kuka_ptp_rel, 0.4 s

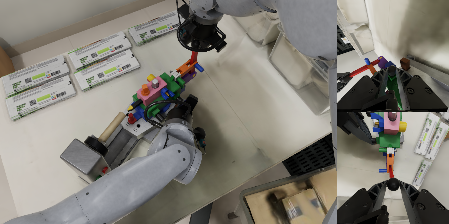R joints 42 -84 -96 -79 72 -15 38, 528 -278 216, 22 -5 -97, 94 26 20, 27. L joints 38 -79 0 -92 57 33 -42, 447 -189 109, 68 -49 -54, -17 62 -77, 16. Camera 117 23 809, 41 -21 -89, -47 -89 0

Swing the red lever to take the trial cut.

R: PTP_REL {A1 -0.06, A2 0.00, A3 0.04, A4 0.07, A5 0.00, A6 0.00, A7 0.00}
R: GRIP(0.0)
L: PTP_REL {A1 4.68, A2 2.59, A3 -1.62, A4 -0.22, A5 -0.23, A6 0.12, A7 10.07}
L: GRIP(0.0)
